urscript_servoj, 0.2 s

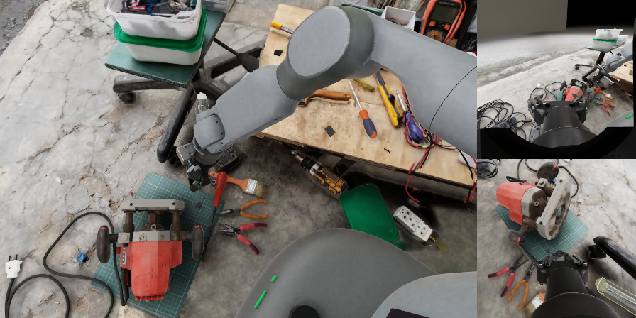R joints -167 -75 70 52 79 -11 -21, 532 -92 57, 12 32 -94, 94 -35 0, 22. L joints 109 -81 -75 -135 -12 33 47, 300 337 388, 78 -22 -58, -28 -96 -1, 97. Camera 241 40 961, 25 -30 -92, -77 -63 0
servoj([-2.9092, -1.3060, 1.2144, 0.9138, 1.3797, -0.2000, -0.3585]) # right
rq_move(196) # right
servoj([1.9081, -1.4107, -1.3131, -2.3633, -0.2105, 0.5816, 0.8192]) # left
rq_move(0) # left

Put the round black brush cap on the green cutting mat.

servoj([-2.9089, -1.3072, 1.2142, 0.9099, 1.3791, -0.1983, -0.3594]) # right
rq_move(230) # right
